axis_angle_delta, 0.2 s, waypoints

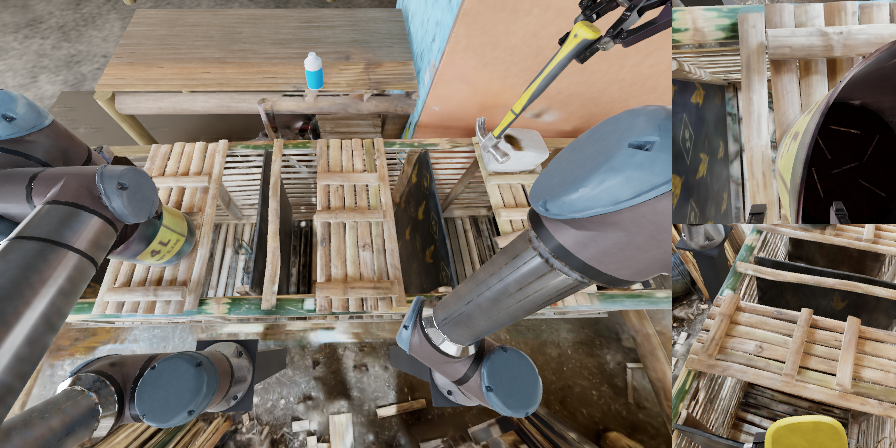R 505 -385 511, -13 48 -87, 97 26 0, 38. L 356 461 219, 4 5 -100, 6 100 5, 39. Camera 72 19 774, 41 -1 -91, -2 -100 1

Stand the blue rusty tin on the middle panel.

right position: 0.0 0.0 0.0; rotation: -0.29 -0.68 -0.68 0.1; gripper: 0.0
left position: 0.1 0.0 -1.0; rotation: 0.00 -0.06 -1.00 0.2; gripper: 3.6
